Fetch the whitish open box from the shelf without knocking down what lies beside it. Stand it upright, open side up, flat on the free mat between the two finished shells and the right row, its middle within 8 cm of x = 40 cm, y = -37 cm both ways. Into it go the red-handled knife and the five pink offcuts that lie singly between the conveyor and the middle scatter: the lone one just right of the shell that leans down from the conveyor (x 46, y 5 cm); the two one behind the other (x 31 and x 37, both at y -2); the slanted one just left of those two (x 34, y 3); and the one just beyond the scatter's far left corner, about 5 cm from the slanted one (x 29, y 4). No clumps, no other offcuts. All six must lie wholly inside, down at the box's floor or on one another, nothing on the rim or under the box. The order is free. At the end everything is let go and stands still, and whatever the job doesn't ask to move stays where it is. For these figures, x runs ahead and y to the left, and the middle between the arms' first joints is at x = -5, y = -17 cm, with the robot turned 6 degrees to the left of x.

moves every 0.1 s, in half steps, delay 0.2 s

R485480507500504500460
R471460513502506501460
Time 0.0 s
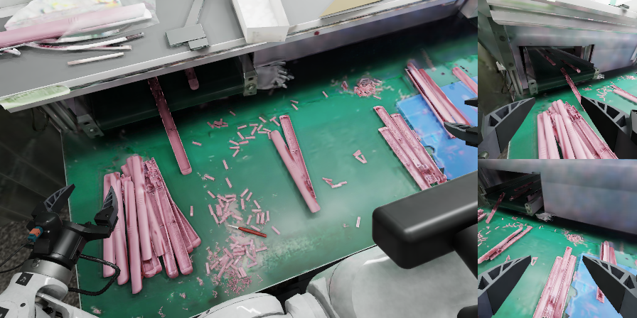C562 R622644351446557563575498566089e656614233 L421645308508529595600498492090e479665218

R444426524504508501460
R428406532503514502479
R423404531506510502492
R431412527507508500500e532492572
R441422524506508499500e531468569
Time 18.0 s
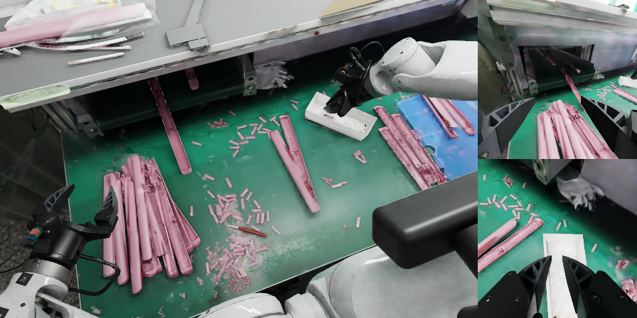C562 R560680383458587527553499585019e643591323 L421645308508529595600498492090e479665218

R399510418498520499500
R394510411498520499500
R389512408500522500500
R387512407500524500500e381526555
R386512405498522499500e366534546
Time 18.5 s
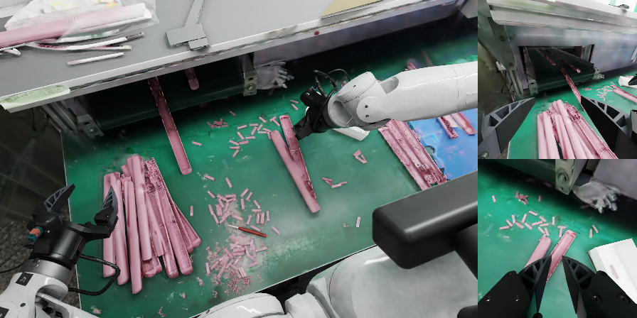C562 R536681365465586536572500569019e628592333 L421645308508529595600498492090e479665218

R384512404497522500500
R383510409499524502500
R385518410500522500500
R386524408500518500500
R410536426500510500500
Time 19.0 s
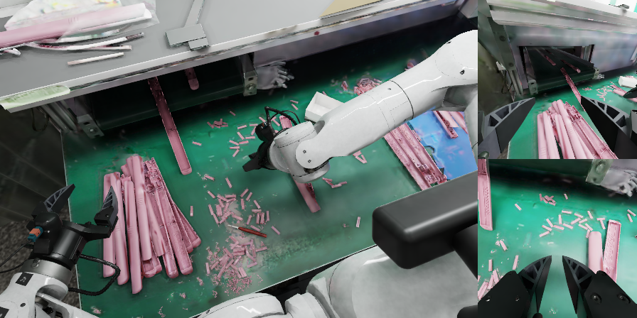C562 R508684343476586544588500548019e594600341 L421645308508529595600498492090e479665218

R433546447e408514471
R469532478e451498482
R492508494
hold
hold
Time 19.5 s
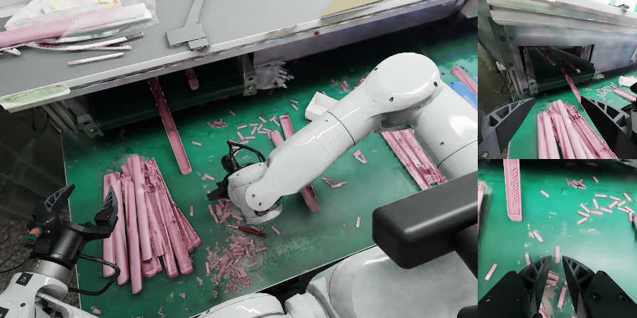C562 R491692329479587545591500543019e568606336 L421645308508529595600498492090e479665218

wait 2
R497512508
R495524514
R495526514
R496524509
R495518506e491492496
R496514505e490488497
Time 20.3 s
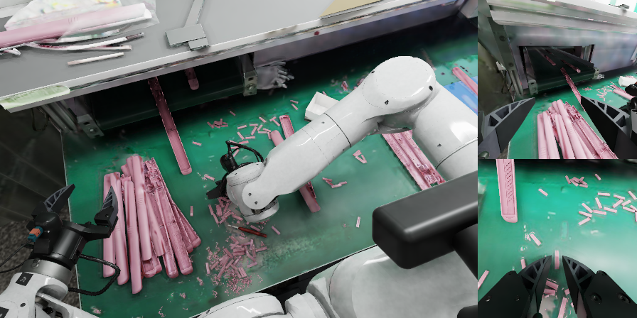C562 R490696331479586546591500542019e568607336 L421645308508529595600498492090e479665218

R498504506500500500481
R500502503500500500481
R502502501500500500494
hold
hold
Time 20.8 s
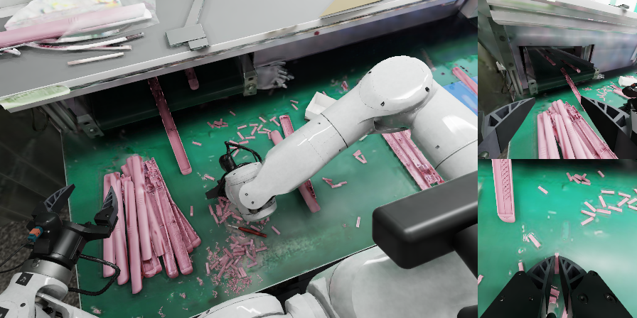C562 R489698332479587546591500542005e566606335 L421645308508529595600498492090e479665218

hold
R504488501
R504472501
R503462502
R503460502
R502476501
R497490500e500484500
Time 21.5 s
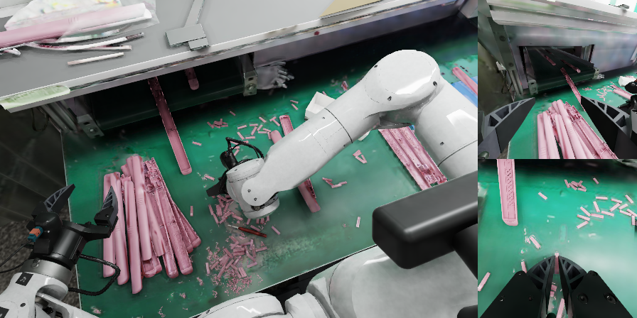C562 R490693332479587546591500542005e568603336 L421645308508529595600498492090e479665218

Re498488499
hold
hold
hold
R514496508500496500496
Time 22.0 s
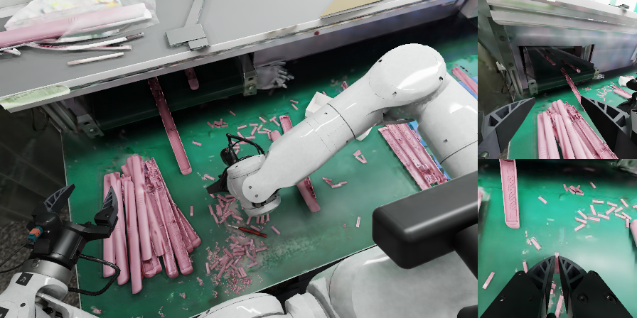C562 R490691333479587546591500542005e569600336 L421645308508529595600498492089e479665218

R529494514500494500496
R563490536500488500496
R585488546500482500496
R607484560500482500496
R616484561500480500496
R621482565501482498496
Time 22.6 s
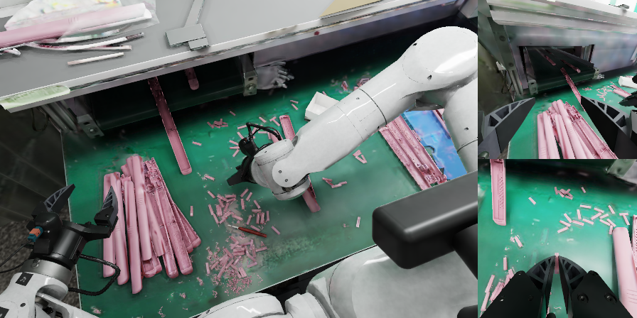C562 R503688339473587542585500553005e585595340 L421645308508529595600498492089e479665218

R620482562501480498496
R618482562500480500496
R621484565498482499496
R621482565500482500496
R621482565500484500496e628516422
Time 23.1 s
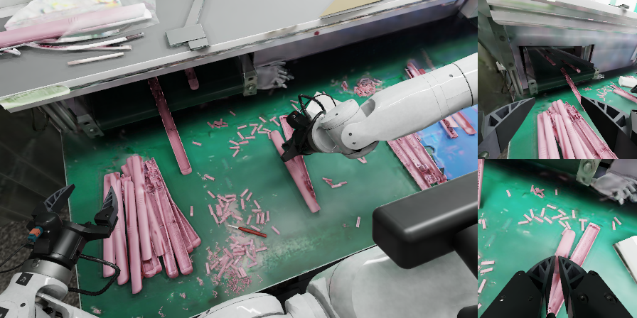C562 R530684353465587536572500569005e618586337 L421645308508529595600498492089e479665218

R618484562500484500496e609526421
R612482563500484503496
R609484561500486500496
R606484561500488500496
R596498554502486501496
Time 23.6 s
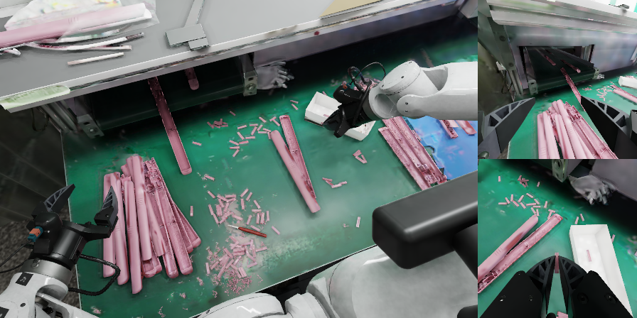C562 R558680368459587528556500583005e648588318 L421645308508529595600498492089e479665218

R590514550502488501496
R558544529
R527566517
R510576500
R507572497
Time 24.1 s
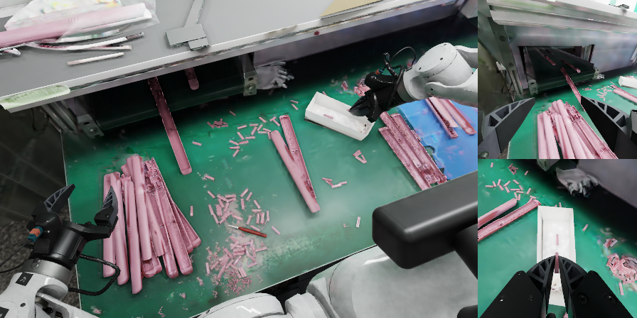C562 R580683381454586524545500589005e654592311 L421645308508529595600498492089e479665218

R504542498
R504516498
hold
hold
hold
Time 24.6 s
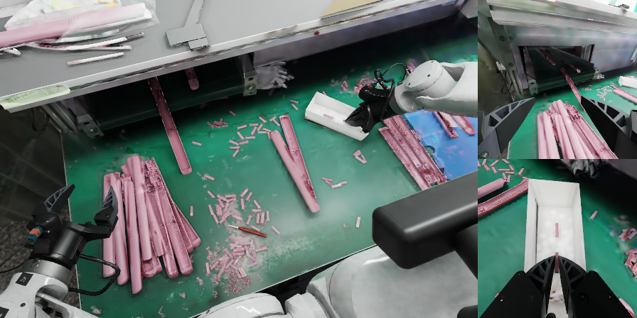C562 R581694380455586523545500589005e651592316 L421645308508529595600498492089e479665218

hold
R500498500500498500515
R500498500500498500515
R502466501501500498511
R500436500
R464424484500502503500
R434426465500506503500
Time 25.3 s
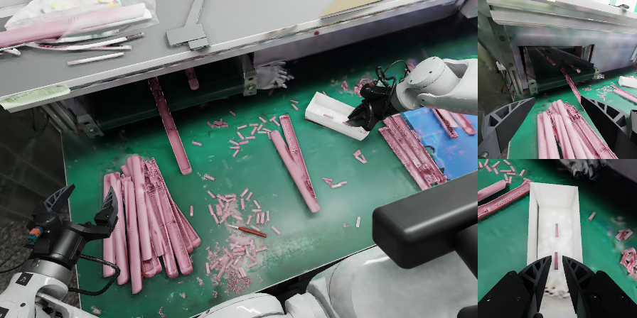C562 R582692380456587522545500589019e651592315 L421645308508529595600498492089e479665218

R399456442502506501500
R383490430502508501500
R378512417498506499500
R378510420498504499500
R376510418498504499500e417496571
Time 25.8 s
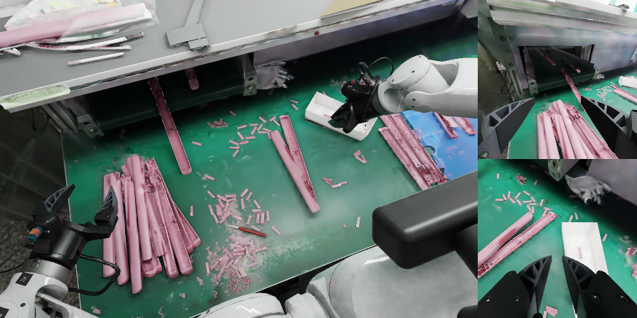C562 R560679369458586527553499584019e648589317 L421645308508529595600498492089e479665218

R377510421500506500500e403504570
R375510420499504502500
R375510420498504499500
R375508420498506499500
R374508422500506500500
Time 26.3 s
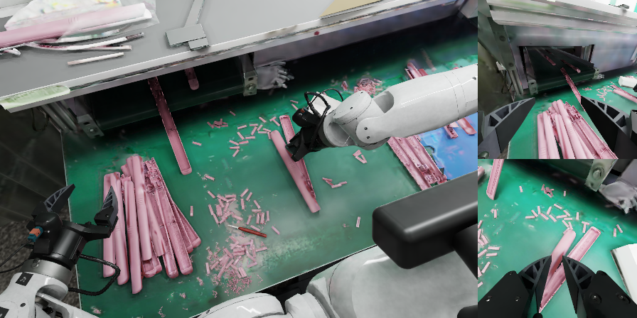C562 R529682351460587531561500579019e624588334 L421645308508529595600498492089e479665218

R376508423500506500500
R376508423500506500500
R377514424502506501500e362548490
R377520424499504502500e367554476
R402536437
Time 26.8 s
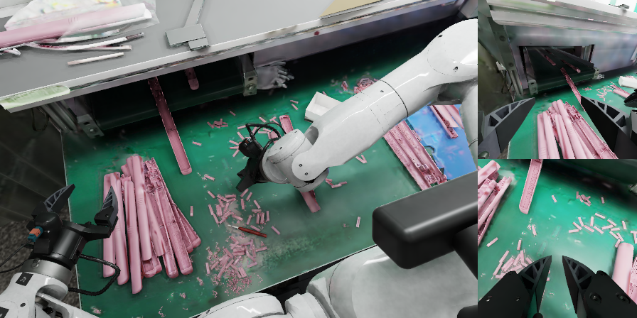C562 R501684334464587534568499574019e590593341 L421645308508529595600498492089e479665218

R427546457
R465532480
R490510493
hold
hold
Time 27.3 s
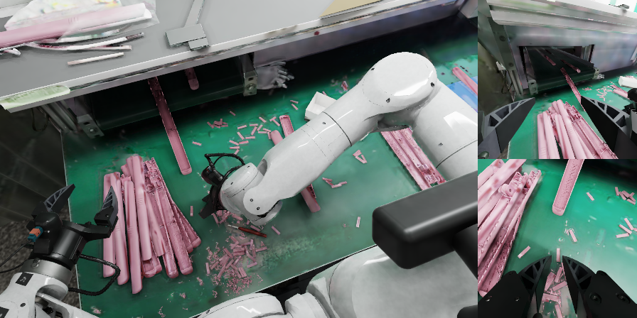C562 R480692321464587534569500572019e566605335 L421645308508529595600498492089e479665218

hold
R495512506502502501500
R492524511502504501500
R493526507501504498500
R493522507
R494516505
R496514505
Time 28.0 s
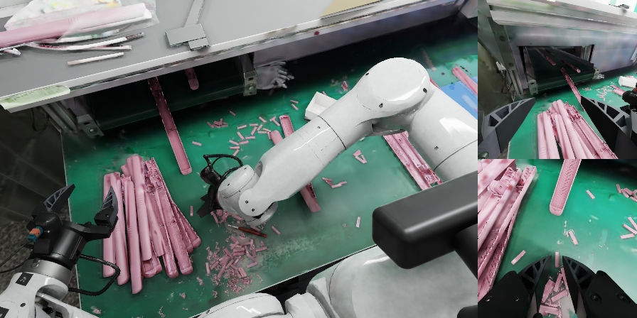C562 R478696323465586536571500571019e565607334 L421645308508529595600498492089e479665218

R497506500500500500481
R500502500500500500481
R501502498498500499494
hold
hold
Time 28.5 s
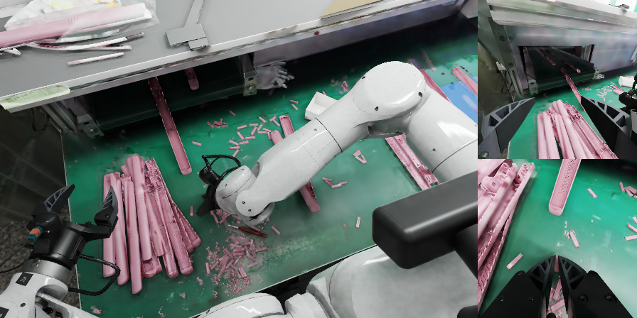C562 R478698324465586536571500570005e564608334 L421645308508529595600498492089e479665218

hold
R501486498
R503472500
R502462504
R505460504
R503474502
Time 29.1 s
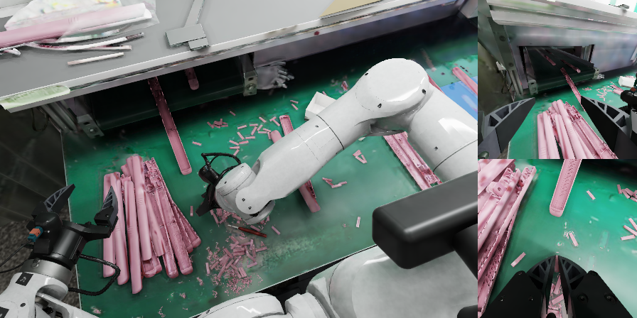C562 R478694323465587535571500570005e564606334 L421645308508529595600498492089e479665218

R500490503
hold
hold
R515496511
R530496519502498501496
R561492542502494501496
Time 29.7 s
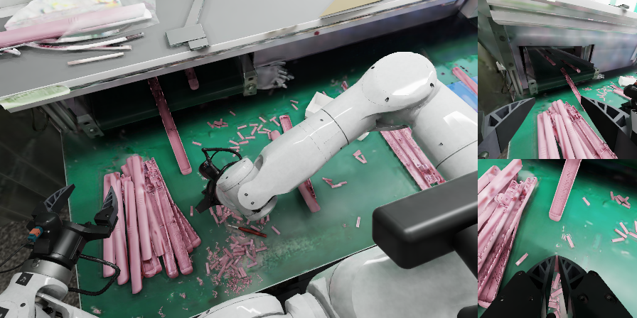C562 R479690324465587535571500570005e568603336 L421645308508529595600498492089e479665218

R586488555500492500496
R605484570500492500496
R612484573500490500496
R619484578500492500496
R618484575500492500496
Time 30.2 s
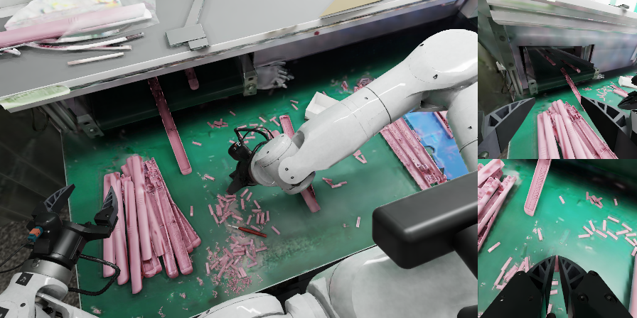C562 R498687336462587532565500576005e589597340 L421645308508529595600498492089e479665218

R618484575501492498496
R617484577501494498496
R617482577500494500496e629498450
R618482575500494500496e622506440
R619484578499494502496
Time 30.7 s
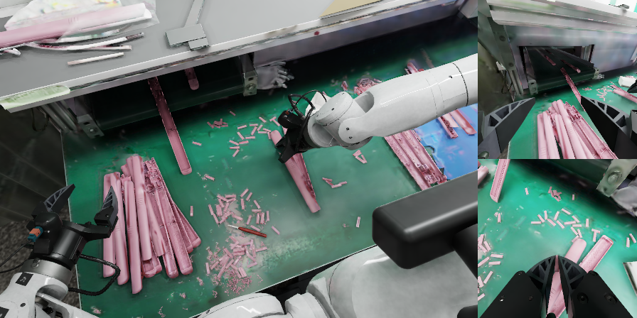C562 R524684353460587529558500582005e620590337 L421645308508529595600498492089e479665218

R618484580502494501496
R619484581502494501496
R617484577500494500496
R611494575500496500496
R601506568500496500496
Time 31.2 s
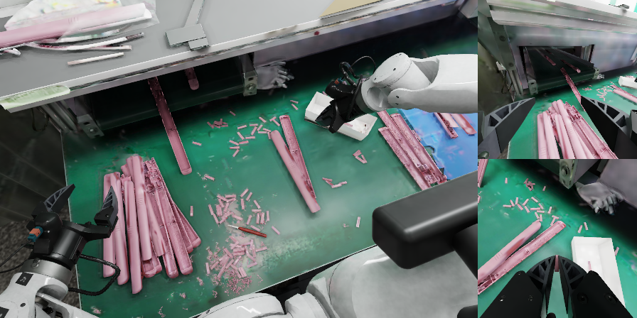C562 R557679373456587524548500588005e645591321 L421645308508529595600498492089e479665218

R567540543
R534566522
R513580502
R504576501
R501544498
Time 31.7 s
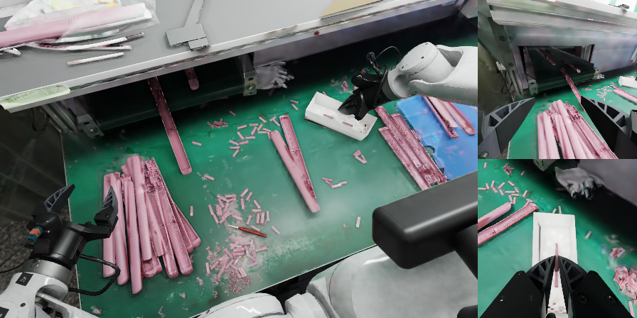C562 R573685384455586523546500589005e649593318 L421645308508529595600498492089e479665218

R502514497
hold
hold
hold
R497500500500498500515
R500498500500498500515
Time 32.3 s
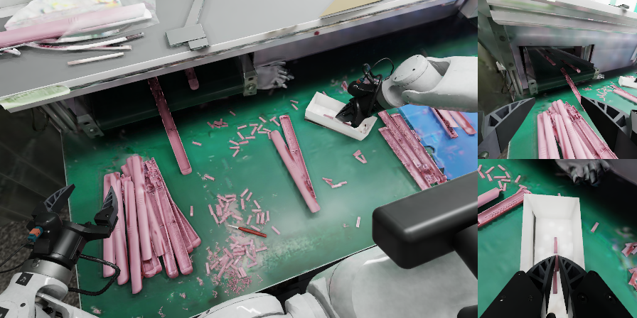C562 R574694384456587523546500589005e647595320 L421645308508529595600498492089e479665218

R502472501501498498511
R502444501
R471424489
R446418476
R411452456
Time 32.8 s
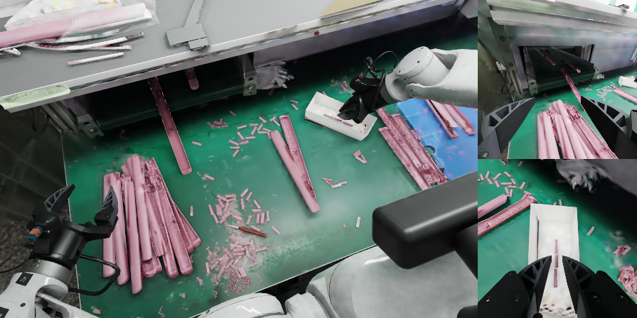C562 R574687384457587522545500589019e647593319 L421645308508529595600498492089e479665218

R391490446500496503500
R381512432499492502500
R382510435500494500500
R383510433498494499500
R380510434500492500500
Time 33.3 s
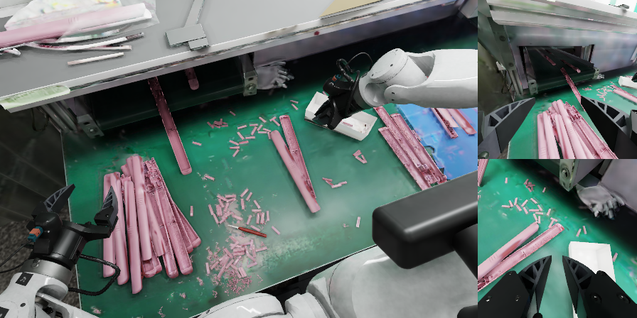C562 R550680372455586523545500589019e641591325 L421645308508529595600498492089e479665218

R382510435500494500500e418518549
R383510433500494500500e410522546
R380510434499494502500
R380510434500494500500
R382510435
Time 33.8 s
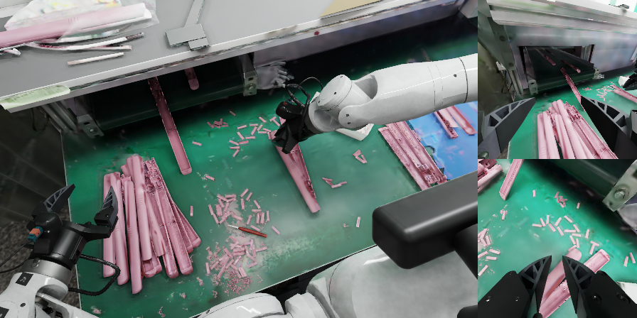C562 R520682357455587521542500591019e620593337 L421645308508529595600498492089e479665218

R382508435500494500500
R382516438
R384524439
R410536450
R434544462
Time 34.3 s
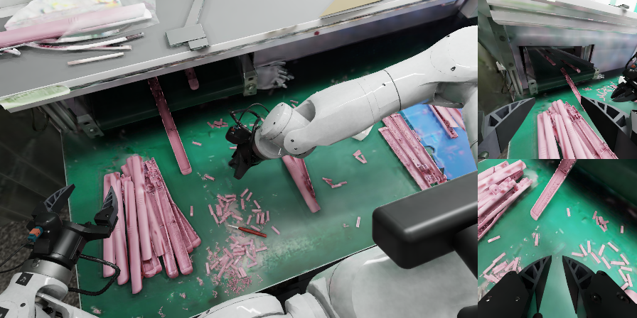C562 R493685343454587521540499592019e594597342 L421645308508529595600498492089e479665218

R468530482
R490510493
hold
hold
hold
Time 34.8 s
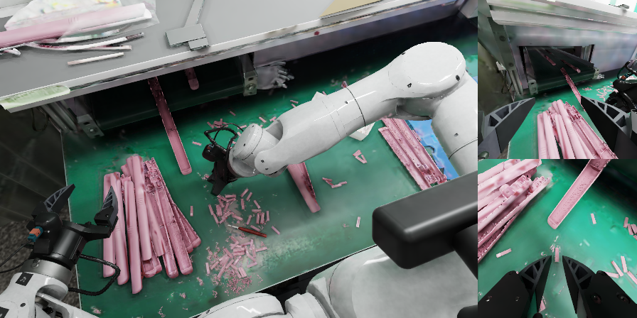C562 R480692335454587520539500592019e578603339 L421645308508529595600498492089e479665218

hold
R493512503
R486524505
R488528503
R489524502
R492518501
R494514501
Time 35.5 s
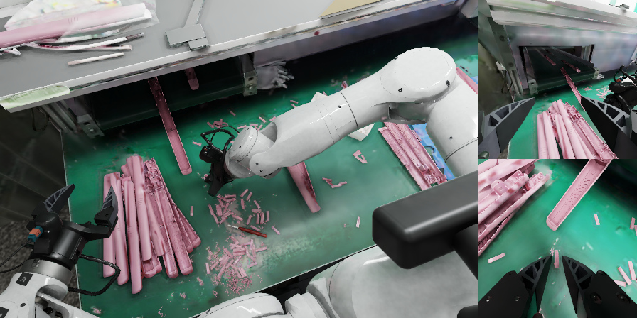C562 R477696336454587520539499592019e576605339 L421645308508529595600498492089e479665218

R497508500499498502481
R498504499497498500481
R502502501498500499494
hold
hold
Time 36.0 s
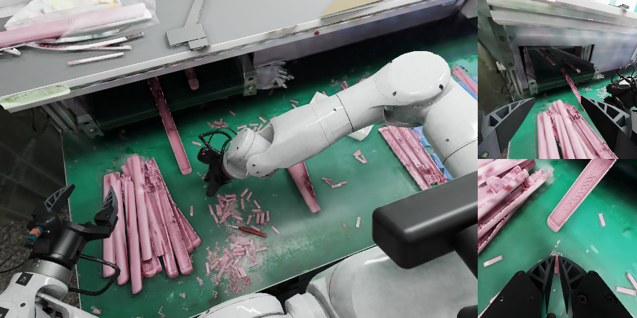C562 R476698336453586519538500592005e575607338 L421645308508529595600498492089e479665218

hold
R504488501
R507472500
R503462502
R503460502
R502476501
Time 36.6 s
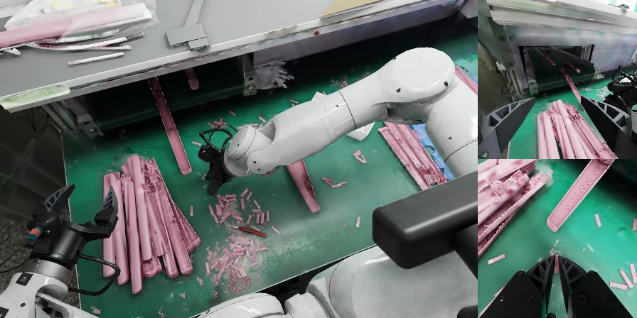C562 R477695336454587519538500592005e576605339 L421645308508529595600498492089e479665218

R500490500
hold
hold
R517496507
R532494513
